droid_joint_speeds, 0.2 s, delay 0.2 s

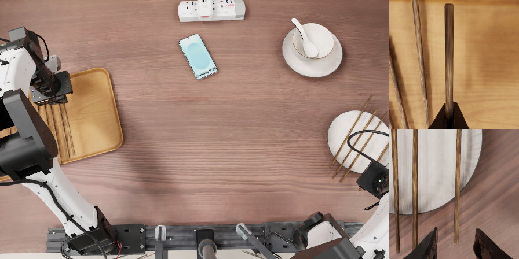R joints -56 59 35 -47 -7 -18, 135 -412 83, 27 -21 -94, -62 -79 0, 27. L joints 19 122 91 -60 1 5, 376 392 34, -1 -2 -100, 29 -96 1, 4. Camera 16 18 889, 30 1 -95, -1 -100 -1

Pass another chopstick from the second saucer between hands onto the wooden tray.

[0.00, 0.06, -0.05, 0.11, 0.00, 0.00, 0.71, 0.00, 0.02, -0.04, 0.05, 0.00, 0.00, 1.00]
